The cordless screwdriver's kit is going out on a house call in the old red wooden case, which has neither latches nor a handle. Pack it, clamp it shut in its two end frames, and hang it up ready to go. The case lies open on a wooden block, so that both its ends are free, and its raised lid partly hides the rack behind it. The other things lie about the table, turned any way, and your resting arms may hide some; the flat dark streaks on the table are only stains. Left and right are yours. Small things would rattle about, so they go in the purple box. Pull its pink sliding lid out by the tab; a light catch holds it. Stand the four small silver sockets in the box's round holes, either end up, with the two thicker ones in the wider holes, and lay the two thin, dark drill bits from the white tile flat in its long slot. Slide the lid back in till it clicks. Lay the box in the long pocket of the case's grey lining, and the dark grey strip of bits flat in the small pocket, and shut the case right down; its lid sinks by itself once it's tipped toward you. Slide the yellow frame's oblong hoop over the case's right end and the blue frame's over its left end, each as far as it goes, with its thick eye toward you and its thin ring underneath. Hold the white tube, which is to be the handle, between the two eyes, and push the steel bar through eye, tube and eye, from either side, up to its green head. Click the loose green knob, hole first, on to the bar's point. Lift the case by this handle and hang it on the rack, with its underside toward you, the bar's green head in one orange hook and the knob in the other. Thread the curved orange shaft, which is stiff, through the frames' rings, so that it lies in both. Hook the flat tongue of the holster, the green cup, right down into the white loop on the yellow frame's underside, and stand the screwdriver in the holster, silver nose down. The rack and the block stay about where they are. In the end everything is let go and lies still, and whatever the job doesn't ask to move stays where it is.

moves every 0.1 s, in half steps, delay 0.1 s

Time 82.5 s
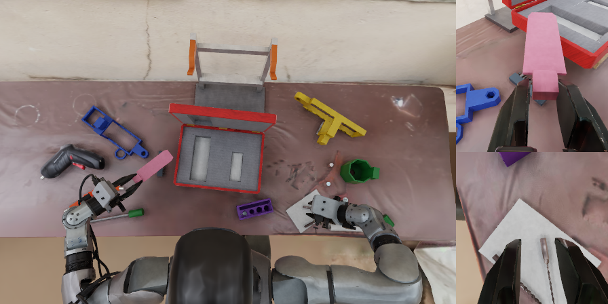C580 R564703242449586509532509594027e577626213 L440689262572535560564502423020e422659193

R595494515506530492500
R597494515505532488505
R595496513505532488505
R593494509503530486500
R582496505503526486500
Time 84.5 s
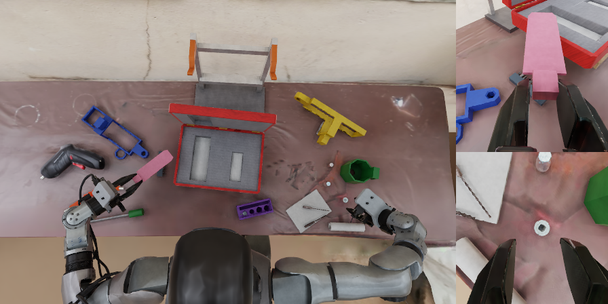C580 R597704246469590529568499573035e579635214 L440689262572535560564502423020e422659193

R518492499502502494500
R518492497500502492500
R518492497500502494500
R518492495500502494500
R520494495500502492500
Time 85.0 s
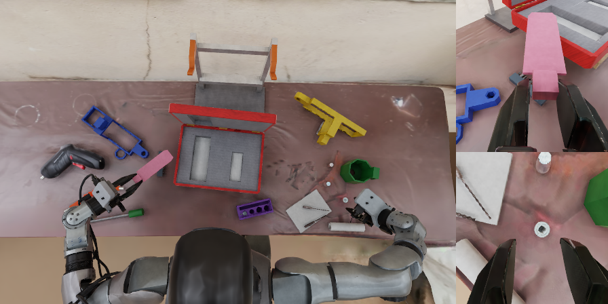C580 R596704246469590530568499574035e579635214 L440689262572535560564502423020e422659193

R520492495500504492500
R518492495500502494500
R520492495500502494500
R520494495500502492500
R518492497502502492500
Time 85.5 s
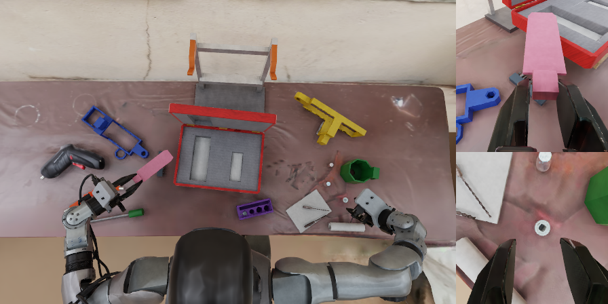C580 R597704246469590529568500573035e579635214 L440689262572535560564502423020e422659193

R518492497502502494500
R520492495500502494500
R522492495500502492500
R518492497500504494500
R518492497502504494500
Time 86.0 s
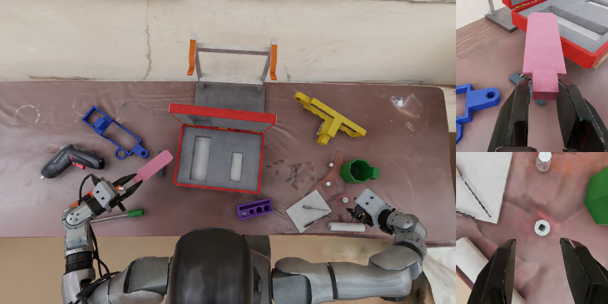C580 R597704246469590529568500574035e579635214 L440689262572535560564502423020e422659193

R520492497500502494500
R520492497502502492500
R520490499502502492500
R518492499502502494500
R518492497500502494500
